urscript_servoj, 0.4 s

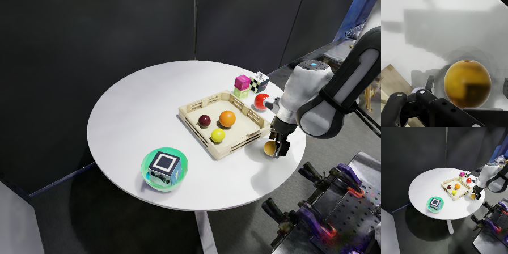R joints -17 24 4 -150 -18 175 -39, 407 -59 31, 0 0 -100, -71 70 0, 88. Camera 217 494 622, 56 -44 -70, -61 -79 1
servoj([-0.2908, 0.4238, 0.0785, -2.6162, -0.3116, 3.0481, -0.6807])
rq_move(0)

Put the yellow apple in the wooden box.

servoj([-0.2920, 0.4408, 0.0793, -2.6004, -0.3113, 3.0454, -0.6818])
